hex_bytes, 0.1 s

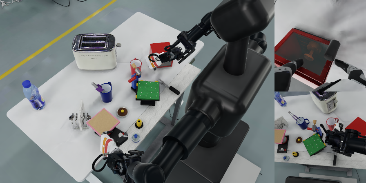R 120 1067 1003, 27 74 61, -90 42 -13, 56, tips -16 93 204, -18 171 212, -23 117 143, -43 121 142, -62 127 142. L -92 974 475, 45 49 75, -89 25 37, 65, tips 0 104 184, 6 193 188, 14 135 130, 34 139 128, 53 146 128. Camera 1135, 0 81 59, 100 0 0

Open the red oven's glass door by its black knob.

8717DD7C47B47BF7A368C800800800800800800800800800800800800800800800800800800800800800430800800800800800800800800800800800800800800800
